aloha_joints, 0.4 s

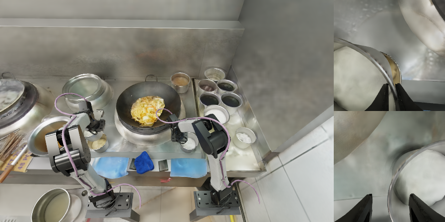R joints 28 119 67 -28 12 31, 357 -108 44, 25 -11 -96, -8 -99 9, 38. L joints 20 100 67 -34 2 20, 379 387 156, 38 9 -92, 0 -100 -10, 6. Camera -128 -9 917, 64 -2 -77, -2 -100 1
[0.340, 1.747, 1.167, -0.588, 0.039, 0.347, 0.07, 0.496, 2.071, 1.167, -0.496, 0.215, 0.549, 0.42]

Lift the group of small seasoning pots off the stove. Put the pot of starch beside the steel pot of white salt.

[0.340, 1.747, 1.167, -0.588, 0.039, 0.347, 0.00, 0.487, 2.113, 1.134, -0.415, 0.208, 0.546, 0.42]
